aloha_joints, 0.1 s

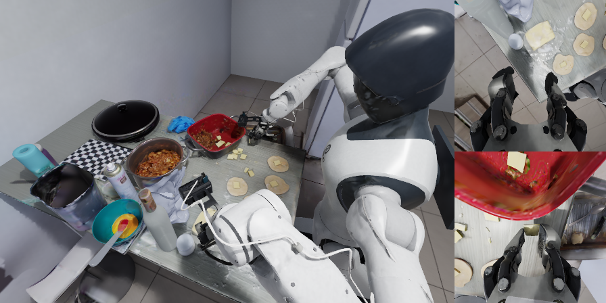R joints 50 -42 -49 -118 40 42 32, 438 -207 309, 42 7 -91, 16 -99 0, 25. L joints 68 6 -105 -105 -22 -14 -86, 383 384 528, 42 -27 -87, -55 -84 -1, 51. Camera 265 591 1045, 25 -65 -71, -93 -36 0
[1.191, 0.099, -1.837, -1.833, -0.381, -0.237, -1.506, 0.42, 0.874, -0.741, -0.849, -2.062, 0.706, 0.733, 0.567, 0.21]

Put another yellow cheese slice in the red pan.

[1.191, 0.099, -1.837, -1.833, -0.381, -0.237, -1.506, 0.42, 0.921, -0.735, -0.864, -2.083, 0.724, 0.735, 0.577, 0.00]
